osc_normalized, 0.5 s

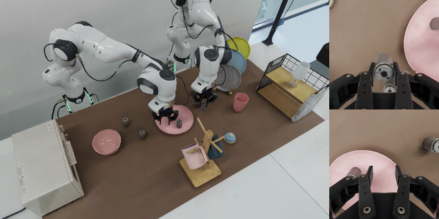R 544 -46 102, 1 -3 -100, -53 -85 2, 44. L 558 196 125, 2 1 -100, -54 -84 -2, 32. Camera 1169 -395 1100, -55 31 -78, 49 87 0

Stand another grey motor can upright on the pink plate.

[-0.062, -0.334, -0.020, -0.006, 0.002, -0.001, -0.42, -0.114, -0.323, -0.046, 0.000, 0.000, -0.005, 1.00]
